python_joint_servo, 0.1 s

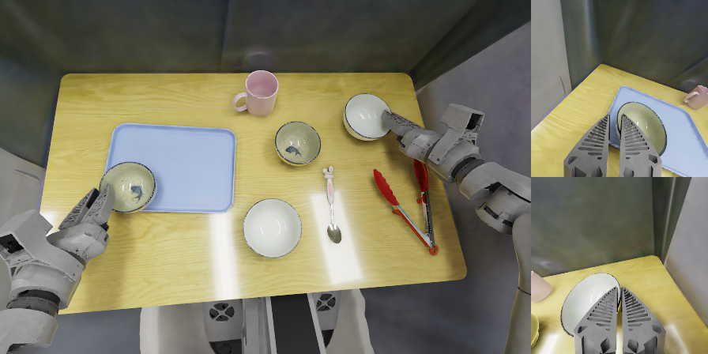R joints -81 -9 15 -119 25 -57 6, 586 -289 58, 81 14 -57, 0 -97 -25, 8. L joints 109 5 -33 -137 -35 52 -4, 415 402 57, 80 3 -60, 21 -95 23, 25. Camera 262 101 619, 29 -10 -95, -7 -99 8
right.servo_j([-1.419, -0.162, 0.265, -2.069, 0.430, -0.991, 0.100])
right.gripper.move(0.008)
left.servo_j([1.910, 0.086, -0.571, -2.393, -0.609, 0.903, -0.074])
left.gripper.move(0.025)

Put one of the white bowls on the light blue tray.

right.servo_j([-1.409, -0.141, 0.265, -2.157, 0.451, -1.068, 0.072])
right.gripper.move(0.000)
left.servo_j([1.921, 0.081, -0.626, -2.473, -0.656, 0.976, -0.065])
left.gripper.move(0.026)
